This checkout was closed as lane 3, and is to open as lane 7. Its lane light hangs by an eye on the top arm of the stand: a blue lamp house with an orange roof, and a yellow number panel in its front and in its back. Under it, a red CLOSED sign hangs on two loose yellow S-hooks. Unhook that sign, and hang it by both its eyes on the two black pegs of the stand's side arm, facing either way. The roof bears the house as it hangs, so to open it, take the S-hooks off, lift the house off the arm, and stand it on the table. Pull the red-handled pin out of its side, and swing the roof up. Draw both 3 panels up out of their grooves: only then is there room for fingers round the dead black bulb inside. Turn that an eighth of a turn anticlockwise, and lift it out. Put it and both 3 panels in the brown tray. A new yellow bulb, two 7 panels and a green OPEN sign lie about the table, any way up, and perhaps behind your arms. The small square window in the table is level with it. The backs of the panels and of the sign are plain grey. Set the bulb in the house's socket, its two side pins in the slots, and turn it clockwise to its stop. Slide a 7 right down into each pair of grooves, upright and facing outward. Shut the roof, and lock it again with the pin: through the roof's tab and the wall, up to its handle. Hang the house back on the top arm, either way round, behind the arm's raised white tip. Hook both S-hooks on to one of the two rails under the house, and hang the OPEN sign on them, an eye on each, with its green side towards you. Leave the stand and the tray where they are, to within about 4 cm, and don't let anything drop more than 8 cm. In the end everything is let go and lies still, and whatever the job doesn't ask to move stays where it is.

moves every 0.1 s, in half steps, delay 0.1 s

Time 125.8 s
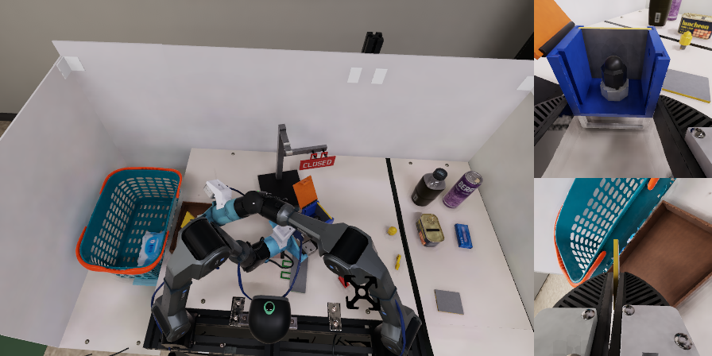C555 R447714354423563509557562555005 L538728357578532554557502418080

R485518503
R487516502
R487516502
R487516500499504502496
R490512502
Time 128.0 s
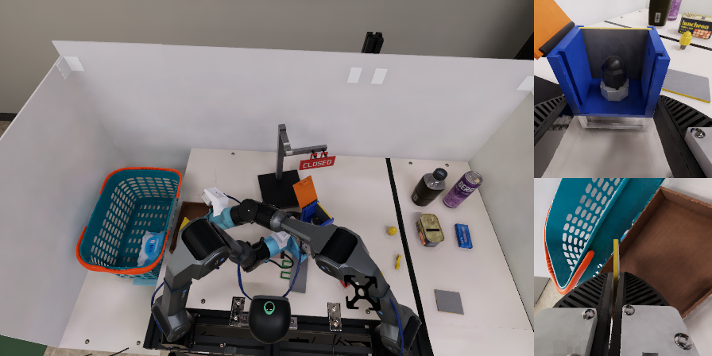C555 R444723354422561510557563553005 L538728357578532554557502418080

R502524496
R502526496
R502524496
R502518496
R502512496
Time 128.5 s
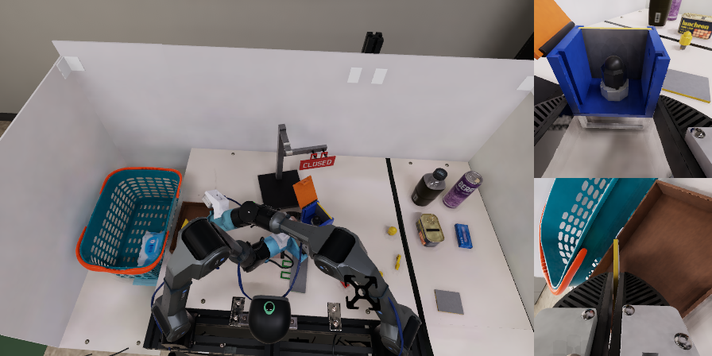C555 R444727354421561511556563553005 L538728357578532554557502418080

R503508495
R503506495
R503506495
R503506495
R502504496
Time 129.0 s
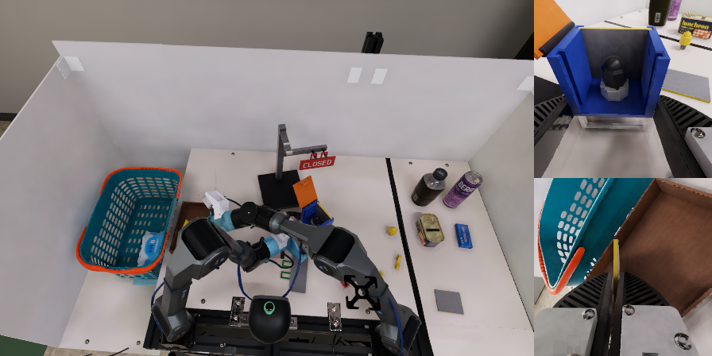C555 R444727354422561511557563553005 L538728357578532554557502418080

hold
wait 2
R501500498500500500514
R500500500500500500509
R500500500500500500505
hold
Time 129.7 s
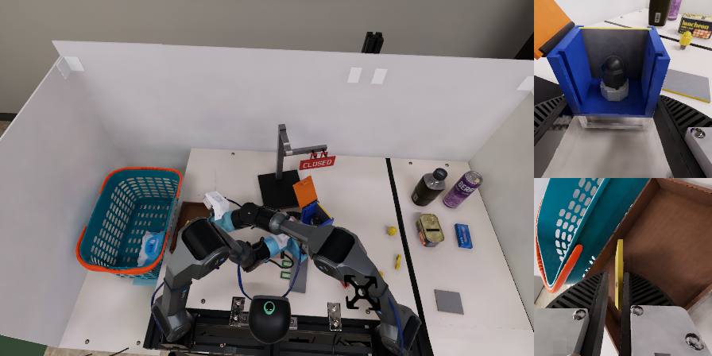C555 R444728354422562510557563553014 L538728357578532554557502418080

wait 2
R513490498
R524480497
R533466497
R535454498
R545436505
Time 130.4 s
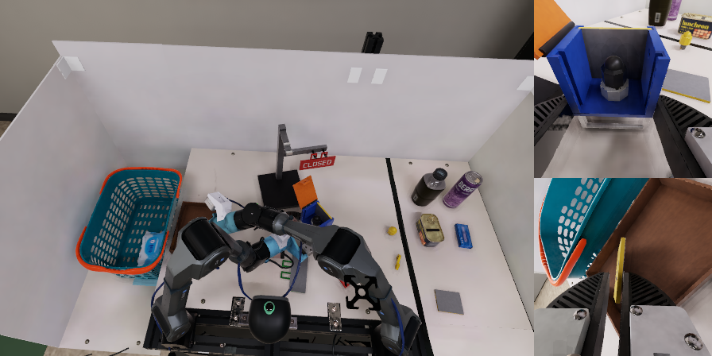C555 R447725352422562510557563553013 L538728357578532554557502418080

R555424511503500499500
R581420522506500497500
R602422529510500494500
R605438528509500491500
R595450525509500491500
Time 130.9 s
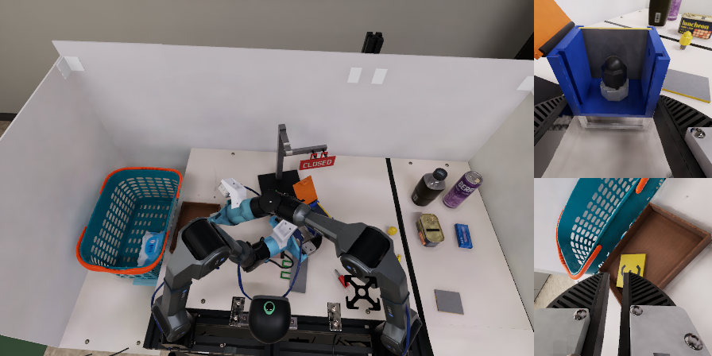C555 R460709355422561513557561556013 L538728357578532554557502418080

R588460517507500490500
R562476508504498493500
R564478507504500493500
R571476506506500492500
R585472506507500490500
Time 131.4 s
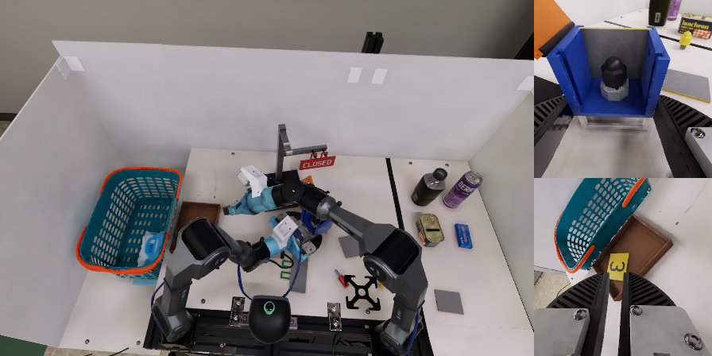C555 R474700358424563516559556558013 L538728357578532554557502418080

R564478507506500492500
R567480501506500492500
R575480499506500489500
R588478496507502488500
R568484500505502491500
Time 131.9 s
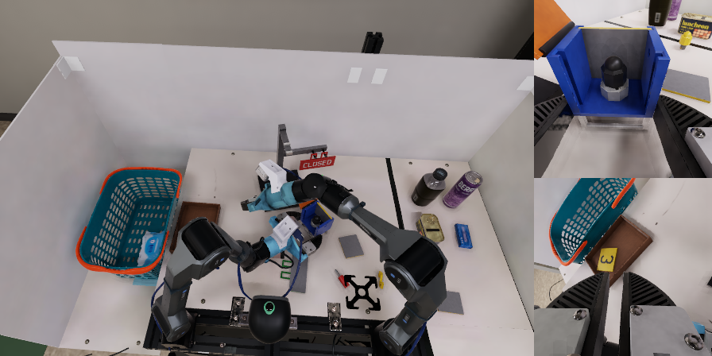C555 R488694358427565520561550561013 L538728357578532554557502418080

R568486495505502491500
R575488490504502488500
R589486486505502487500
R568490491506502489500
R569494489504502488500
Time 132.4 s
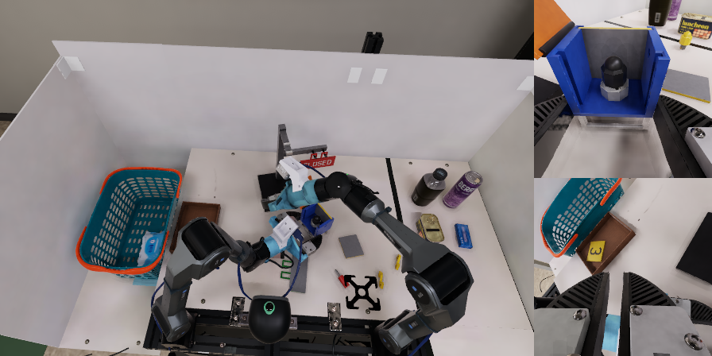C555 R502689357431568524565544562013 L538728357578532554557502418080

R576494484505504487500
R590494480506504485500
R569496484504504488500
R568500482502504488500
R576502477503504486500
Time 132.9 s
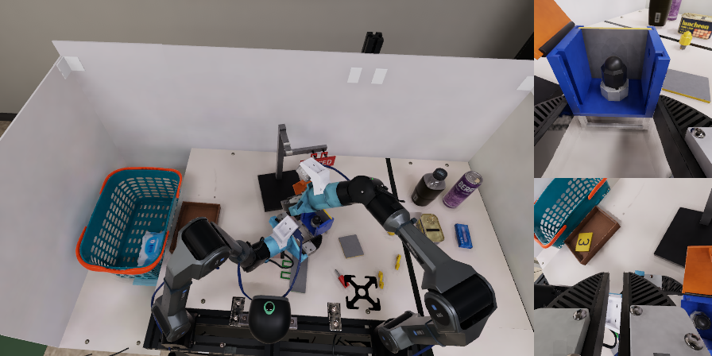C555 R515686354436571529569537562013 L538728357578532554557502418080

R587502471502506483500
R566504478502504488500
R566520490502508483500
R572536500504510480500
R571538503504510480500
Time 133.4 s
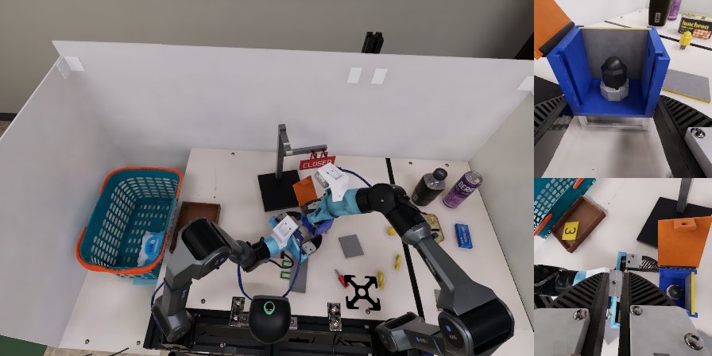C555 R529686350443575533574530560013 L538728357578532554557502418080

R567546519505510478500
R561554534508512477500
R563562544510512473500
R548548534506510480500
R544548532506508480500
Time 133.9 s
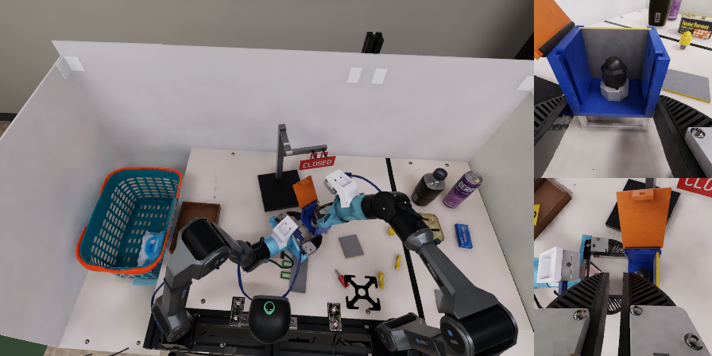C555 R540695353456581539580516557013 L538728357578532554557502418080

R541548530505508482500
R540550532505508482500
R537546529504506484500
R532538526505506487500
R525532522503506490500
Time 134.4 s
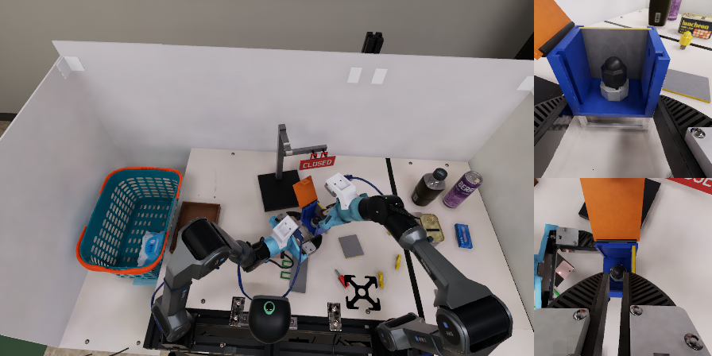C555 R546703357466584543583505556013 L538728357578532554557502418080

R517528520501504494500
R511526517
R510524516
R508524515500504496500
R506524514
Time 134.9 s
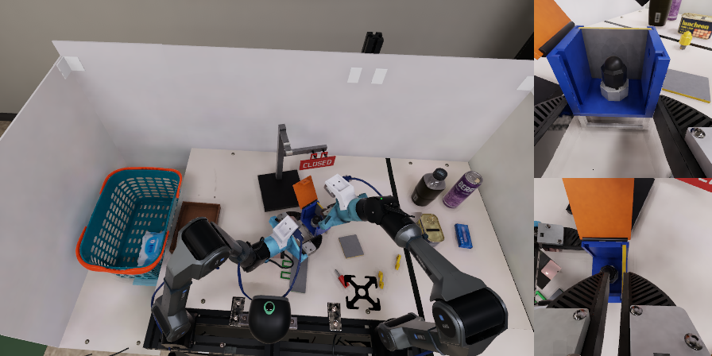C555 R547707360469584544583501555013 L538728357578532554557502418080

R507522513
R507516508
R506512505
R506510505
R506510505
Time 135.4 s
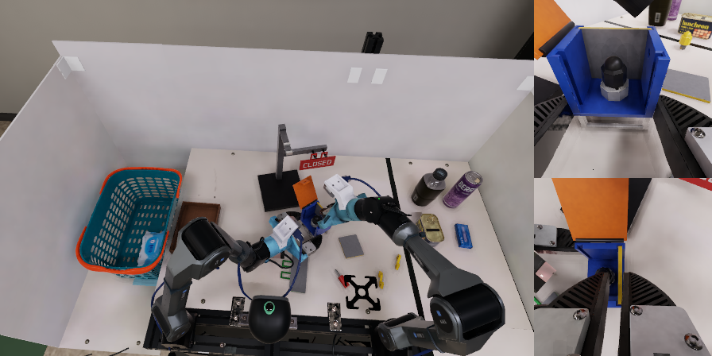C555 R548709361470584545584501554013 L538728357578532554557502418080

R507510504
R505508503
R504504502
hold
hold
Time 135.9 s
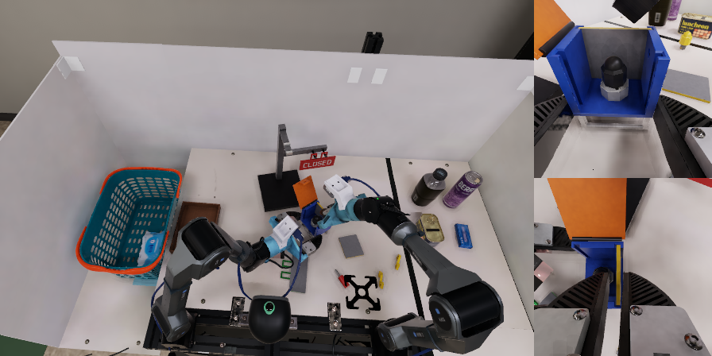C555 R548710361471585545584500554013 L538728357578532554557502418080

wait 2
R497510505
R494520511
R493524512502502501500
R494522511
R495516509
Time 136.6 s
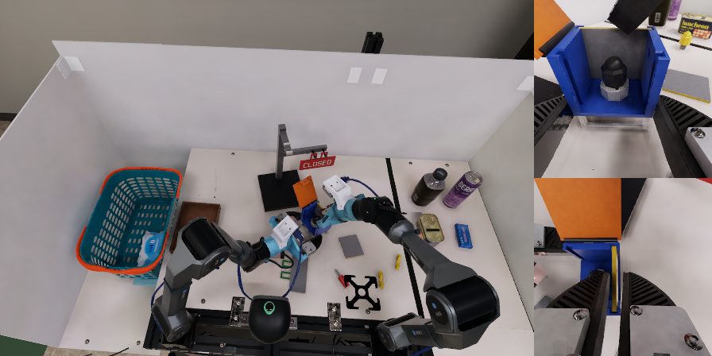C555 R548713363472585545585500553013 L538728357578532554557502418080

R493510505
R493510505
R493512505
R492514507
R493510505
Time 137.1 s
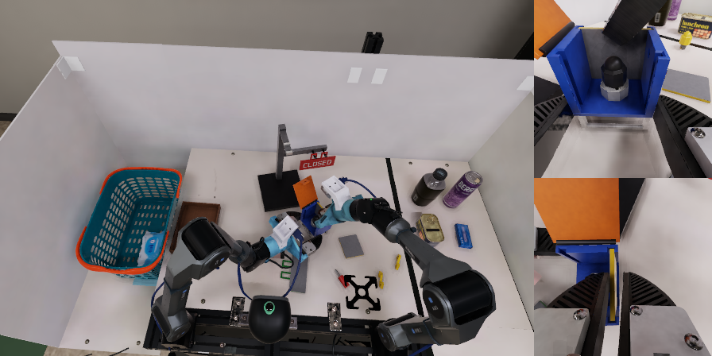C555 R548716365472584546585500552013 L538728357578532554557502418080

R495506502
R496502500
R496502498500500500487
R496500498500500500487
hold
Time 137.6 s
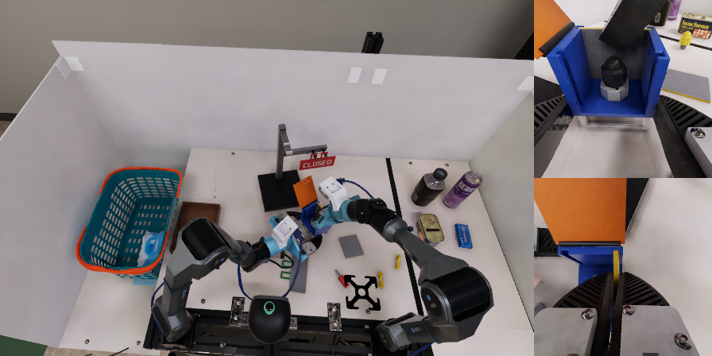C555 R546717365472584545585500553005 L538728357578532554557502418080

hold
hold
hold
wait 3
R500492500
R500482500
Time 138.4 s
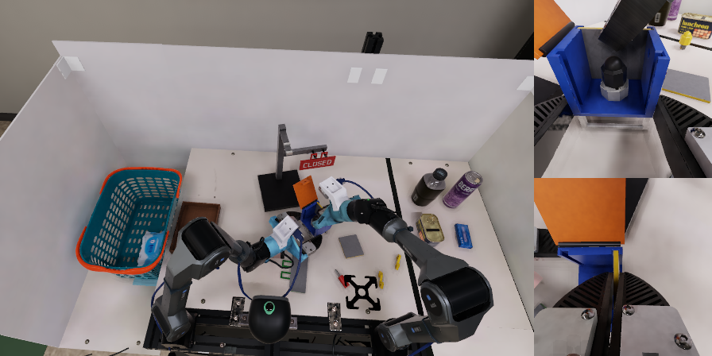C555 R546717365472584546585500553005 L538728357578532554557502418080

R500468500
R500454500
R498442499
R499436497
R499434497
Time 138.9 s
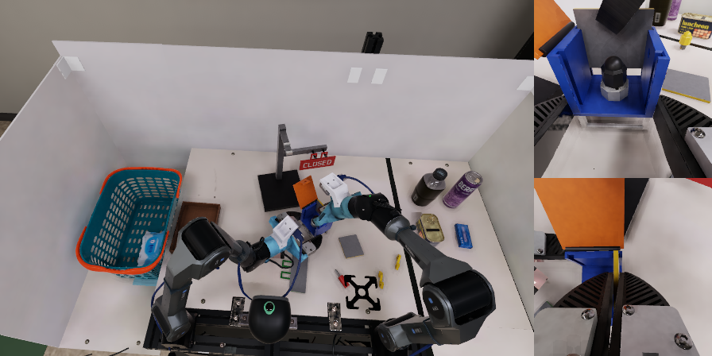C555 R546711365472585545585500553005 L538728357578532554557502418080

R499436497
R499436497
R500436496
R500454496
R499470497
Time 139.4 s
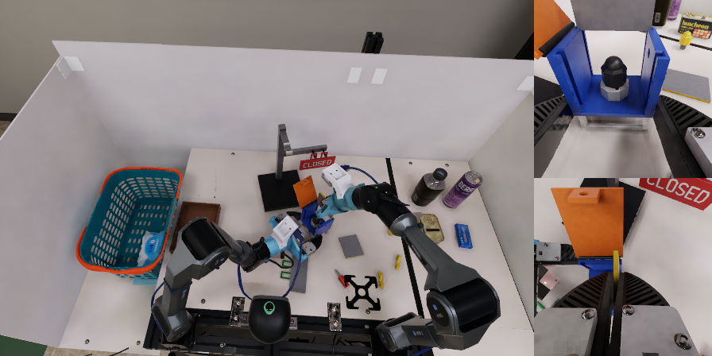C555 R546701365472585545585500553005 L538728357578532554557502418080

R500484496
R500488496
R499488497
R499488497
R499490497
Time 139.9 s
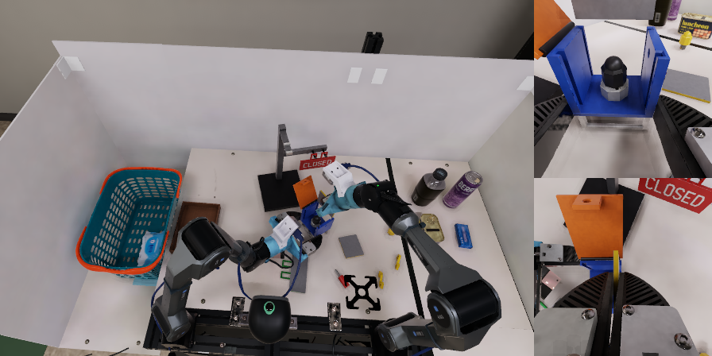C555 R546699365472585545585500553005 L538728357578532554557502418080

R499492497
hold
hold
hold
hold
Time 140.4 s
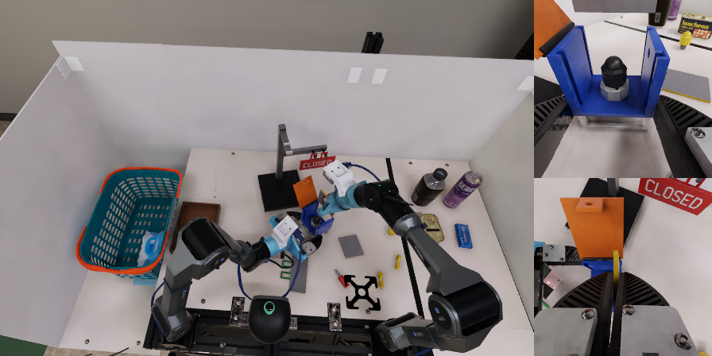C555 R546698364472585546585500553005 L538728357578532554557502418080

L500500500500500500518
L500500500500500500518
L500500500500500500515
L506478505504500493500
L511464508508500489500
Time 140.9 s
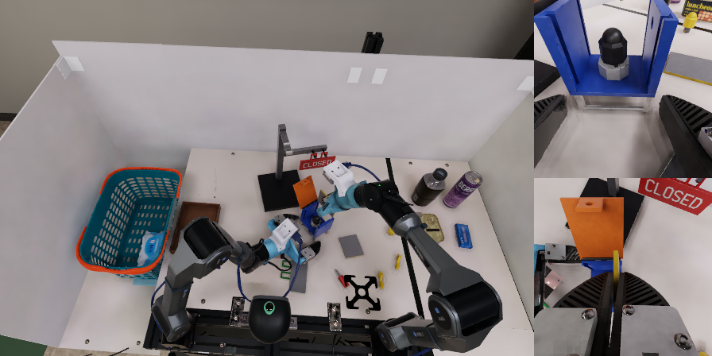C555 R546698364472585546585500553005 L536733356576539553556502417096

L511464508508500489500
L510470507507500490500
L508478506505500494500
L504484505
L504490502
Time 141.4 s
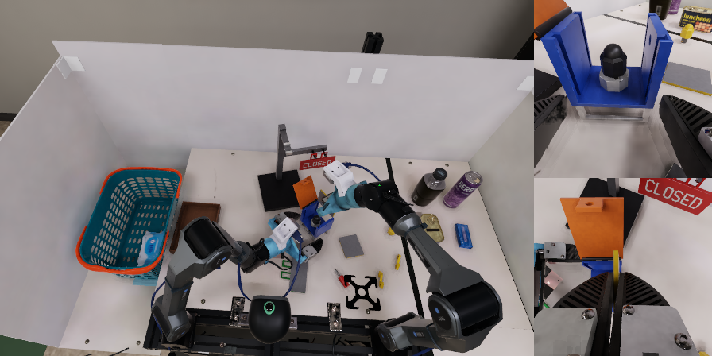C555 R546698364472585546585500553005 L537730356577534554557502418096

L502494501
L487494491
L472490481
L474494482
L469502481
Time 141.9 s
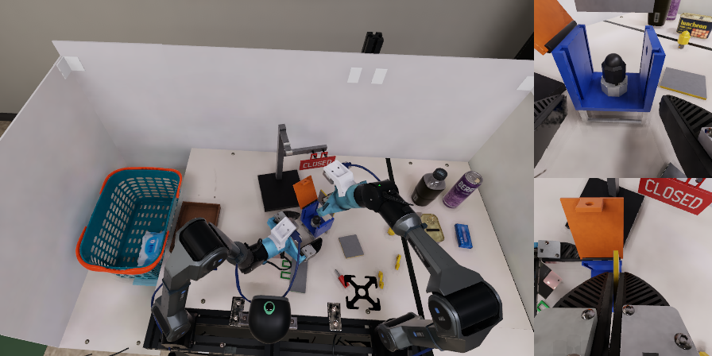C555 R546698364472585546585500553005 L536727355578532554557502418096

L467506485
L466506487
L470510489498500504500
L474512493
L475514496
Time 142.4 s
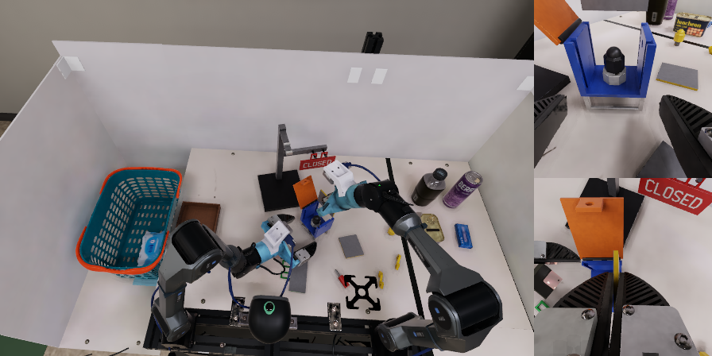C555 R546698364472585546585500553005 L531727352578533554556502417096

L475516496
L478516495498502504500
L478516495
L484516496
L488512496
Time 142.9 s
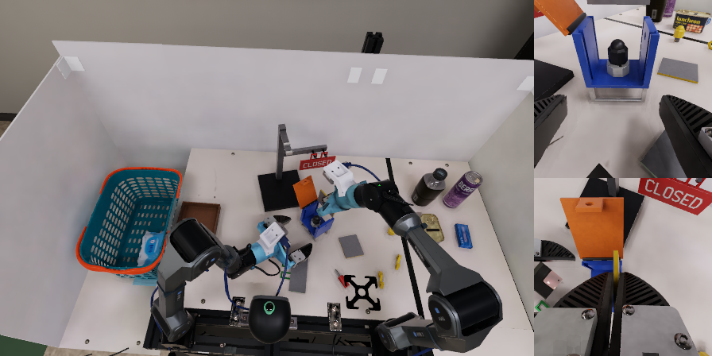C555 R546698364472585546585500553005 L528728352578533553555502417096

L490512497
L490512497
L492512498
L492512498
L492510498
L494508499
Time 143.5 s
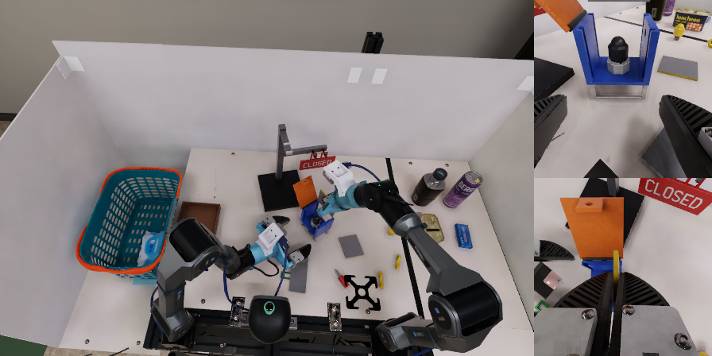C555 R546698364472585546585500553005 L527728351578533553555502417096

L497506501
hold
hold
R496492500498500504496
R491482500497500505496
R464476490491502518496
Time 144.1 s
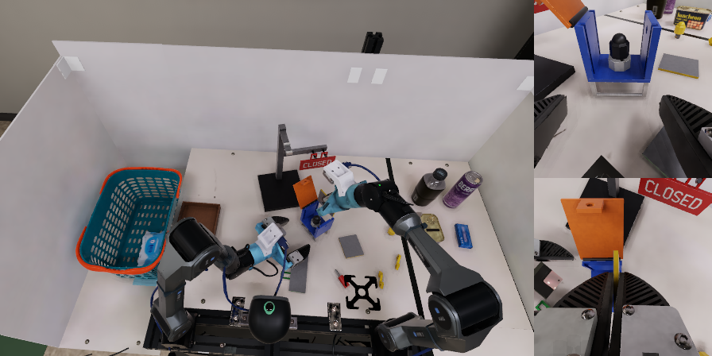C555 R546697364472584546585500553005 L527729351578534553555502417096

R439478479484504530496
R445488480486504527496
R438490476483504527496
R428488473480502530496
R431488473481502528496
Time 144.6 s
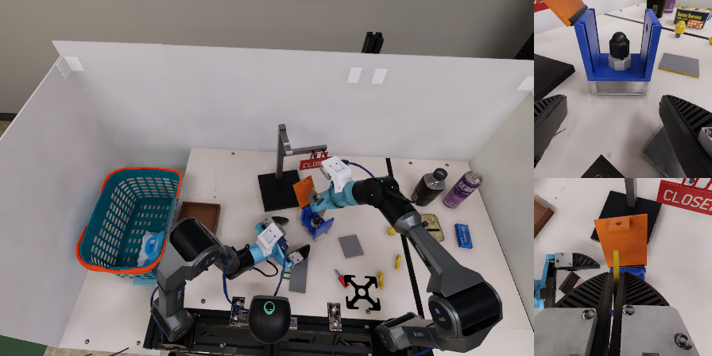C555 R537692362460582541585517550005 L527729351578534552555502417096

R423492484480502526496
R417496495481502524496
R423500500484502521496
R421506508487500516496
R417510520491500513496
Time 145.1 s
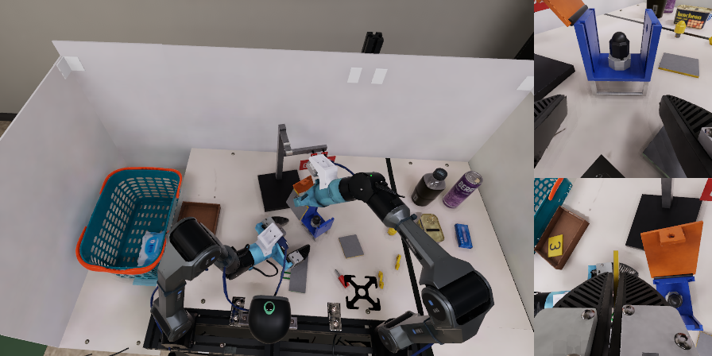C555 R523690359448579533582535545005 L527729351578534552555502417096

R410510529493502512496
R435510525496502512496
R434512522497502510496
R426514520497502510496
R413518524496502512496
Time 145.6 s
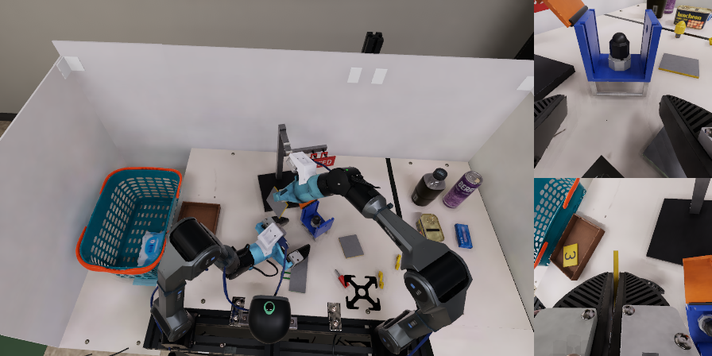C555 R508692363443577530580542544005 L527729351578534553555502417096

R432516518495502509496
R431520516495502509496
R423520514495502509496
R412524512497502510496
R430520508498502508496
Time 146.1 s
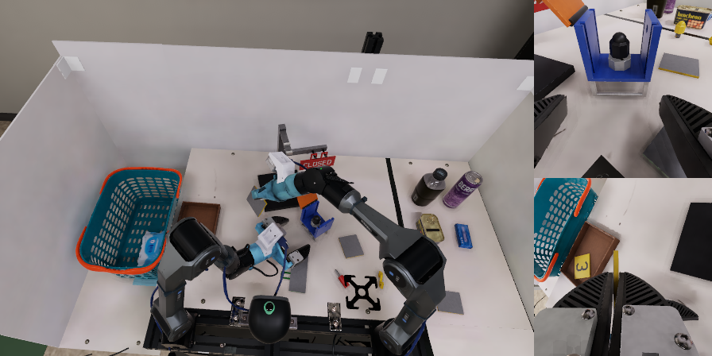C555 R493696366440575528578546542005 L527729351578534553555502417096

R431522507498502508496
R426524504495500509496
R415528503495500509496
R434524501496500507496
R432526496495502509496
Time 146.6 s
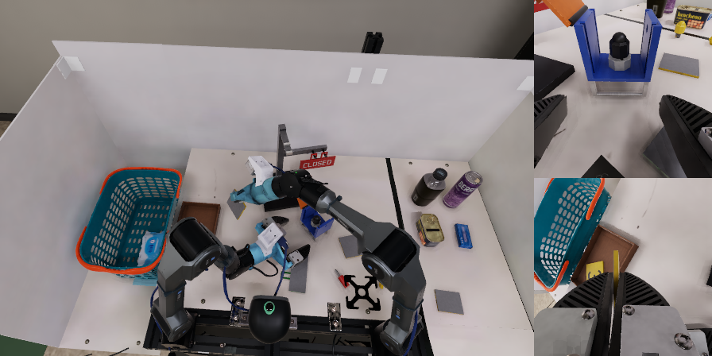C555 R479701366437573526576551542005 L527729351578534553555502417096

R426528495497502510496
R416530492496502512496
R432526491495500509496
R434528488495500509496
R429530485495502509496
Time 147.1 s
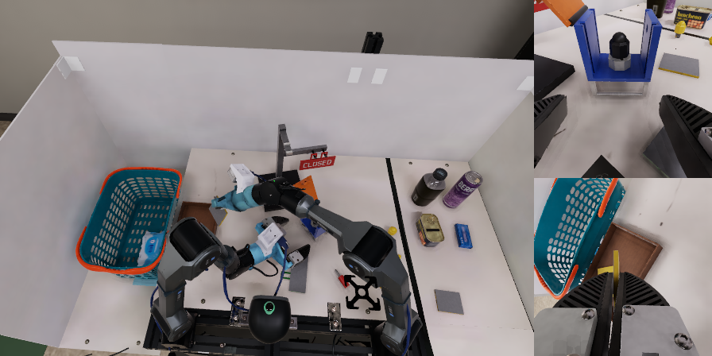C555 R465707364434571524573555540005 L527729351578534553555502417096

R421532483495502509496
R437528483496502507496
R440532482496500507496
R441536483496500507496
R440538484496502507496
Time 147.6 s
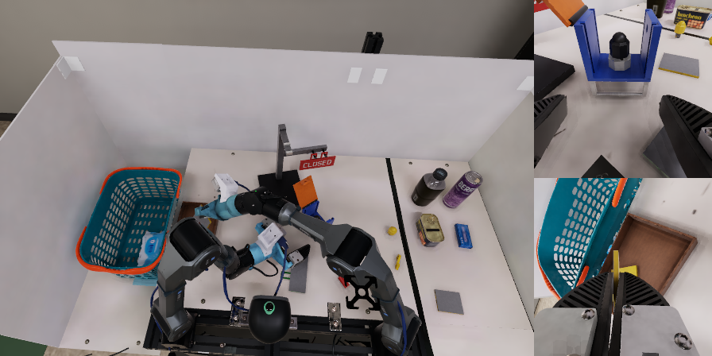C555 R452713360431569522571559538005 L527729351578534553555502417096

R457526487497502505496
R468528488
R476526494500500504496
R477528497
R480528496
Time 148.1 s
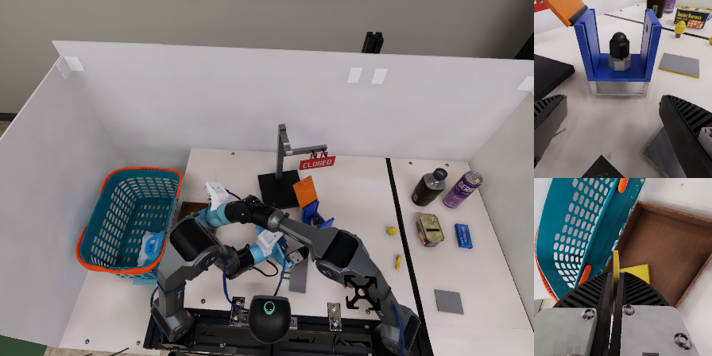C555 R445719357430568521570561537005 L527729351578534553555502417096

R486526497
R489522499
R493520501
R496524500
R498528499
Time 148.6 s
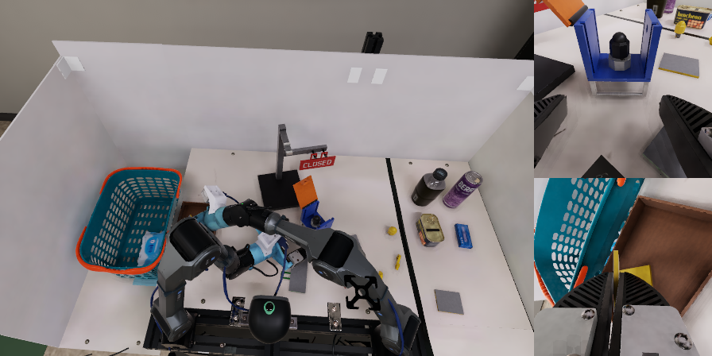C555 R443722357429567521569562537005 L527729351578534553555502417096

R498530499
R498524499
R498518499
R498512499
R498510499
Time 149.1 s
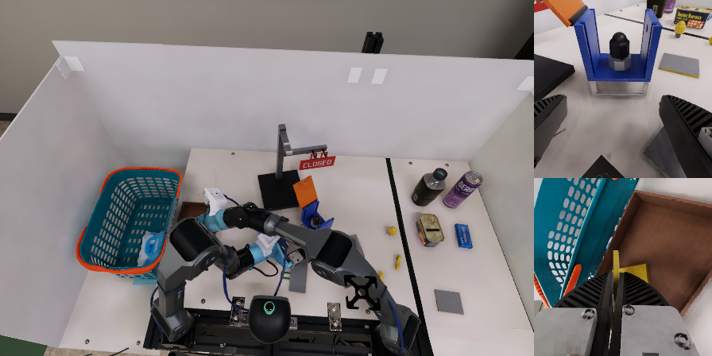C555 R443725357429567521569562538005 L527729351578534553555502417096

R498510499
R498510499
R498510499
R499508497
hold
